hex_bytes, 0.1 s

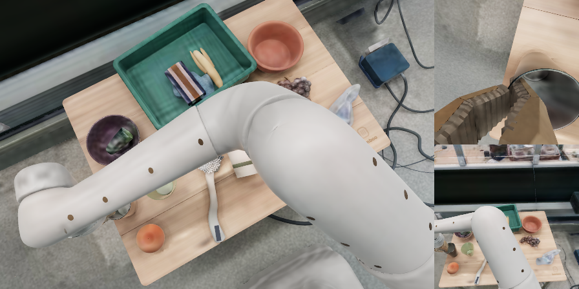R -273 773 21, -10 99 -9, 74 14 66, 29. Camera 860, 0 97 25, 100 0 0

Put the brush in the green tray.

7FC7F37B0800800800CFA
